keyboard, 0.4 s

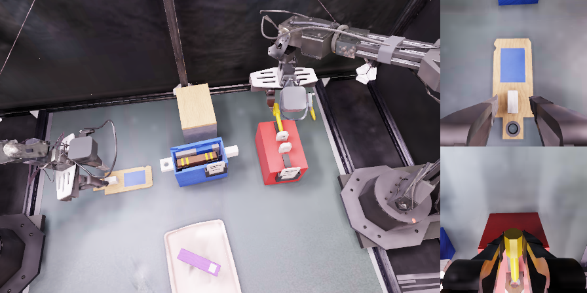R 143 613 412, 1 98 -18, 99 0 10, 17. L -295 671 247, 50 86 9, 17 0 -98, 32. Camera 732, 0 90 44, 100 0 0

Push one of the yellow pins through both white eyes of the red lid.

R> d3 s24 x15
